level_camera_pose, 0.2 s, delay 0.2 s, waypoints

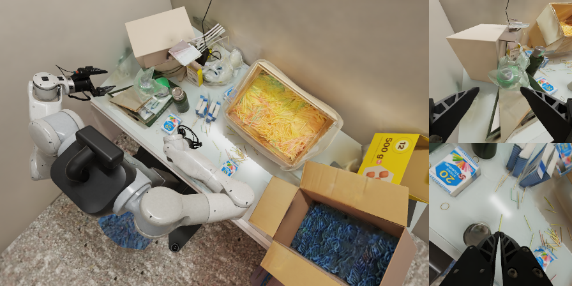R -121 1141 209, 16 96 21, 98 -18 12, 3. L -499 999 502, 70 58 41, 51 0 -86, 82. Camera 1231, 0 98 20, 100 0 0
R470785302516596521598482512003 L375750376570558541551500414082

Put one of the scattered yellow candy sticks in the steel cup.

R463778297514599496582491556001
